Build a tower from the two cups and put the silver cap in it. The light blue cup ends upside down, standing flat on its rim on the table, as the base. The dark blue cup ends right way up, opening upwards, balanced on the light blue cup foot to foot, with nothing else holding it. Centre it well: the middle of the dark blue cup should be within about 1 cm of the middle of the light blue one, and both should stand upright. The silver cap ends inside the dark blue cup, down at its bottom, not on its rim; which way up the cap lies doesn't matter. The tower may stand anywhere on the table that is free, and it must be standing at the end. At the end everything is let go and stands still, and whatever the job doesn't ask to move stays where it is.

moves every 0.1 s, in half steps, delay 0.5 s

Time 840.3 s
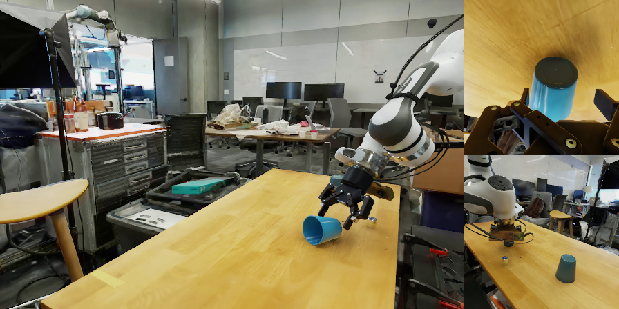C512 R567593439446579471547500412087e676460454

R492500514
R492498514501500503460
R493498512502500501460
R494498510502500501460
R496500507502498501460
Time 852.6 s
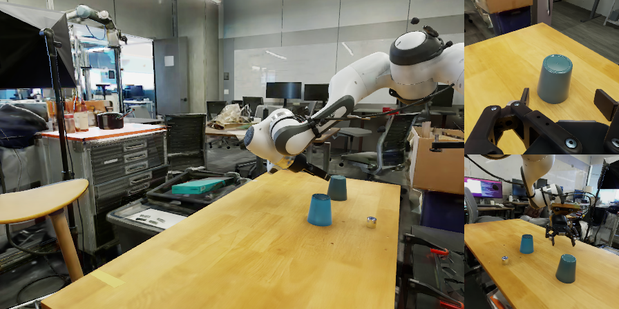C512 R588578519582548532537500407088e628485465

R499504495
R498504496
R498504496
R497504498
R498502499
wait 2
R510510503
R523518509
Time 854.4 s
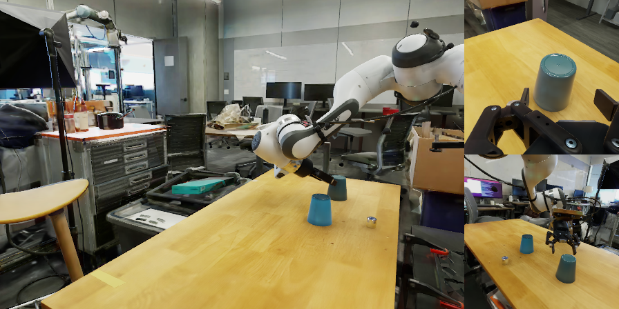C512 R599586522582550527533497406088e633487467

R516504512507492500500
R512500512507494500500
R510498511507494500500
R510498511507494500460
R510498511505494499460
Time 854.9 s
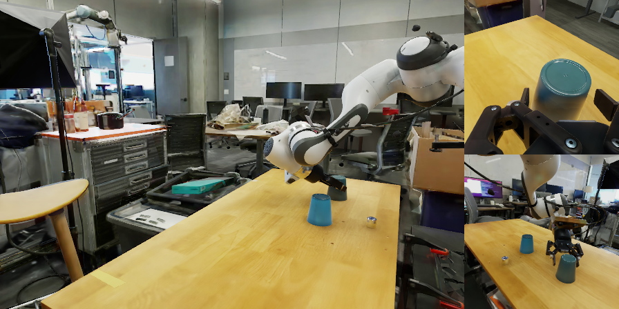C512 R607591525582550527533497406088e638487469

R509498508505494499460
R507498504504496498460
R503496502503498499460
R502494501502498501460
R502494501500500500460
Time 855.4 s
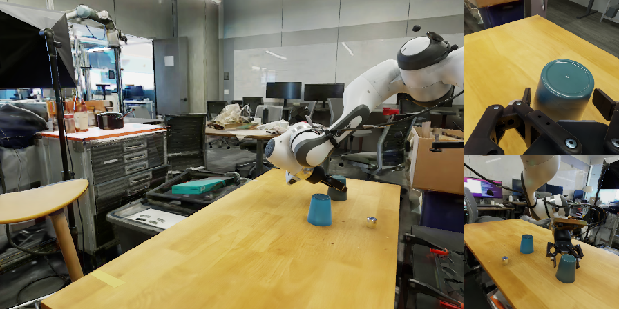C512 R607591526582549529534498406075e639487470

R502492501
R502492501
R500490500
R498480499
R496468500499500502490
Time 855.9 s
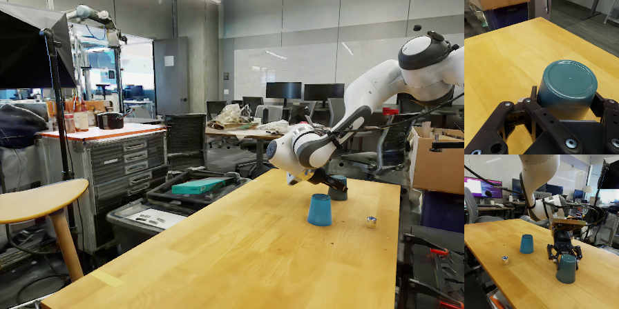C512 R608591526582549531535500406068e640487470

R495460497493500516490
R496454495487500530490
R499452490480500546490
R504450486474500555490
R504454481470498559490
R503460476469498560490e644446469
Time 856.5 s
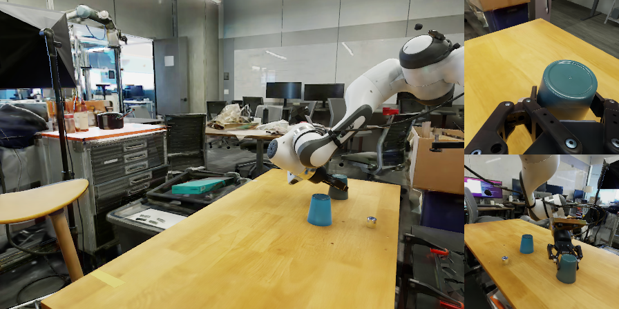C512 R608590527581550531536501407068e644484469

R497472473469496560490e642466468
R491482472469496563490
R485494470469496563490
R482498471468496565490
R475504471467494567490
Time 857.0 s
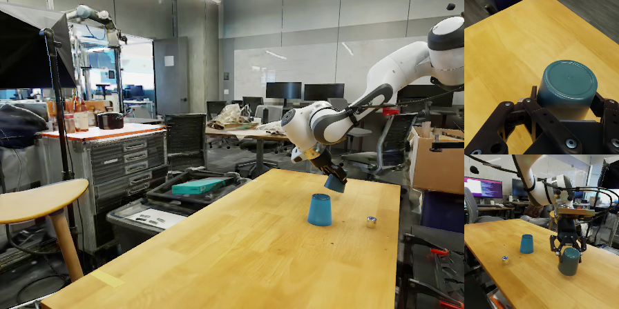C512 R607583527559577524534503406068e662475466

R470508473466494568490
R466514475466494573490
R463516476465494575490
R459516478466496577490
R458516480466496577490
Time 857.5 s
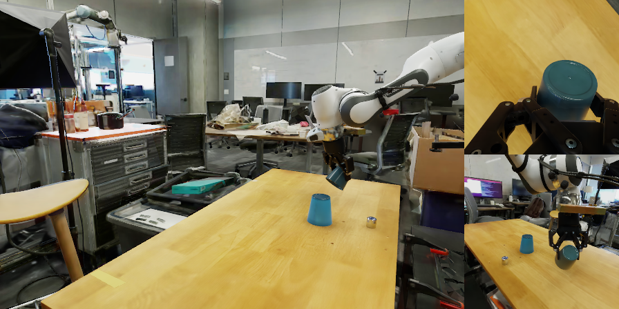C512 R607582523522597511535503406068e688474460

R456516483467494578490
R457516486467494578490
R458518489471494576490
R459518494474496571490
R464524502480496553490e526598492
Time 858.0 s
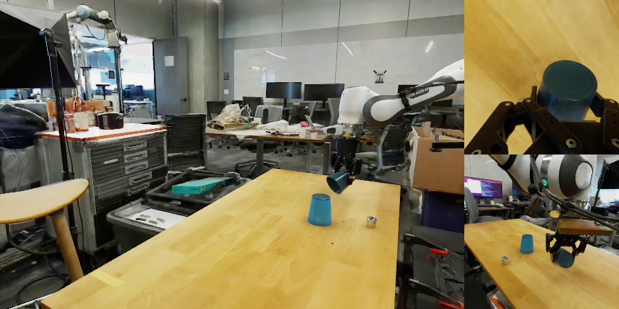C512 R606586519487599496534501406068e706485455

R468528507486496538490e504560505
R473520510493496524490
R481508512496494514490
R483500513498494508490
R486498515498494508490
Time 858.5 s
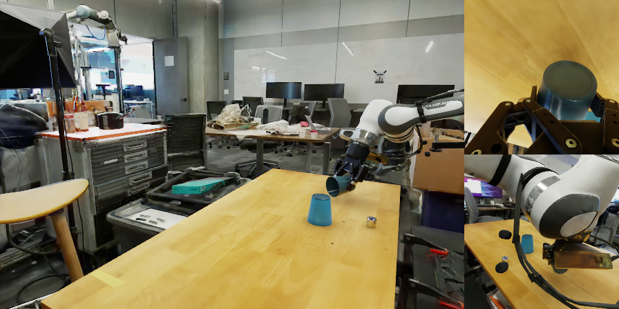C512 R602591515450585481535499406068e720504450

R489498514499496506490
R491498515499496506490
R492500514500496504490
R495502509
R496504502
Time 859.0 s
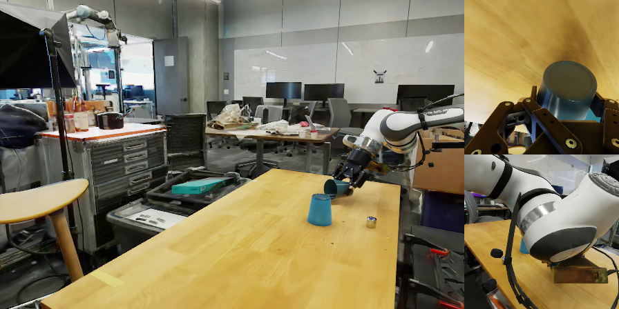C512 R600593515446582479535499406068e721509450

R498504499
R500504496
R502502497
hold
hold
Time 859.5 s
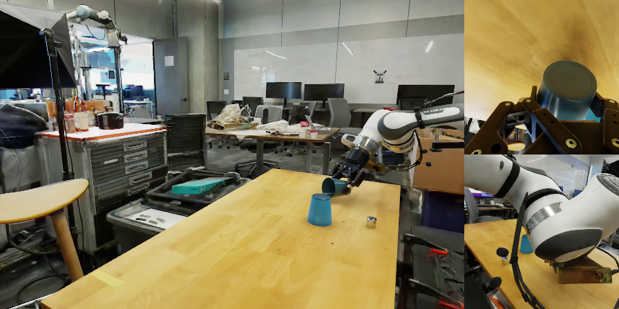C512 R599592517445580479536500407068e719509451

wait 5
R503508499
R501520498
R501526498
R500530500e490494508
R498522503e490490508
R496514507
R496508507502500501520
